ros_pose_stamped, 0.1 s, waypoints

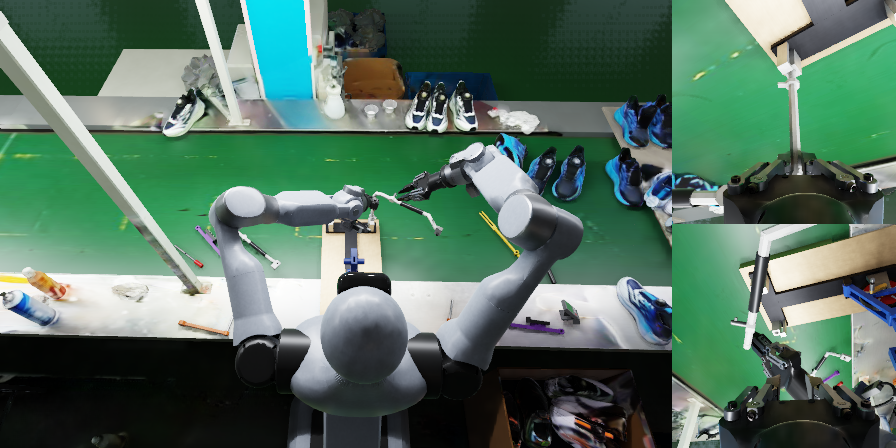R 547 -143 356, 16 66 -73, -97 24 0, 29. L 645 -73 203, 62 -34 -71, 48 88 0, 12. Camera -192 33 1330, 54 2 -84, 3 -100 -1
right_pose: {position: {x: 0.5469, y: -0.1430, z: 0.3557}, orientation: {x: -0.574, y: 0.733, z: 0.225, w: 0.286}}
right_gripper: {position: 0.0288}
left_pose: {position: {x: 0.6452, y: -0.0728, z: 0.2035}, orientation: {x: 0.229, y: 0.895, z: -0.095, w: 0.371}}
left_gripper: {position: 0.0119}

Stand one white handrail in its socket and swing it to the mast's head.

right_pose: {position: {x: 0.5469, y: -0.1427, z: 0.3556}, orientation: {x: -0.576, y: 0.730, z: 0.225, w: 0.290}}
right_gripper: {position: 0.0298}
left_pose: {position: {x: 0.6451, y: -0.0729, z: 0.1943}, orientation: {x: 0.229, y: 0.895, z: -0.094, w: 0.371}}
left_gripper: {position: 0.0000}
